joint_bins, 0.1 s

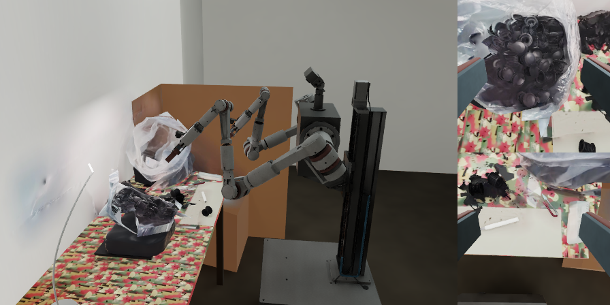R joints 155 -102 -102 -122 -11 148 7, 503 -185 292, 65 0 -76, 1 -100 1, 78. L joints -141 -101 118 -116 7 128 -24, 677 260 353, 69 -1 -73, -1 -100 0, 78. Torso joints 430. Base. Head 0 46. Camera 233 1804 955, 12 -93 -34, -99 -12 0

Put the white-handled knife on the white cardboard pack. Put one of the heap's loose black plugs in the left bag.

128 128 128 128 128 128 128 255 128 128 128 128 128 128 128 254 128 132 127 128 128 128
